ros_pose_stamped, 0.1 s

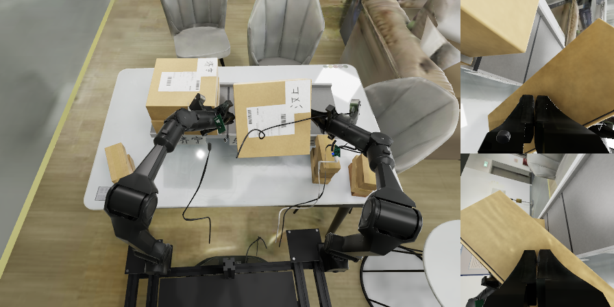R 391 -228 286, 73 64 -25, -2 -34 -94, 0. L 396 46 266, 49 -66 -57, 16 -57 80, 0. Camera -136 49 954, 50 0 -87, -1 -100 -1
right_pose: {position: {x: 0.3908, y: -0.2284, z: 0.2858}, orientation: {x: -0.755, y: 0.234, z: -0.320, w: 0.523}}
right_gripper: {position: 0.0000}
left_pose: {position: {x: 0.3958, y: 0.0462, z: 0.2663}, orientation: {x: 0.866, y: 0.186, z: 0.189, w: 0.423}}
left_gripper: {position: 0.0000}

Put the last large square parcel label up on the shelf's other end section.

right_pose: {position: {x: 0.4051, y: -0.2296, z: 0.3046}, orientation: {x: -0.732, y: 0.239, z: -0.302, w: 0.562}}
right_gripper: {position: 0.0002}
left_pose: {position: {x: 0.4127, y: 0.0069, z: 0.3023}, orientation: {x: 0.828, y: 0.243, z: 0.221, w: 0.455}}
